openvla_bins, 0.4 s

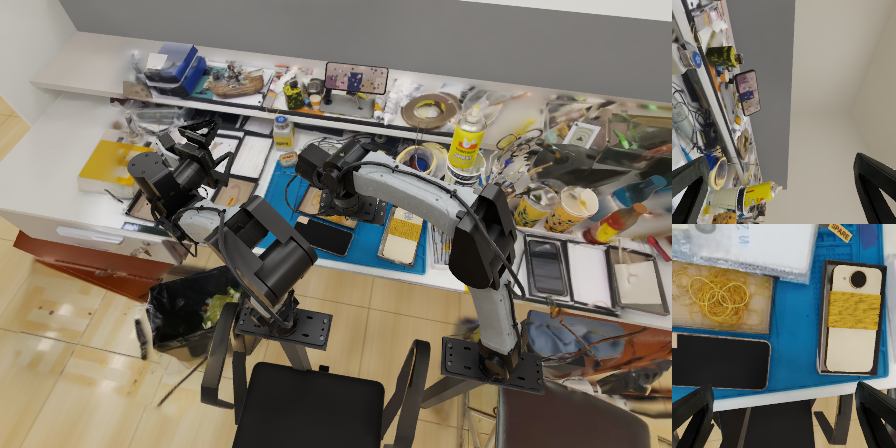R 47 -26 831, 18 23 96, 96 16 -22, 97. L -241 -175 764, 45 -76 47, -1 -53 -85, 97. Camera 838, 0 -53 -85

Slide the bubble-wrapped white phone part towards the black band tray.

129 125 123 131 126 129 255 128 128 128 128 128 128 255
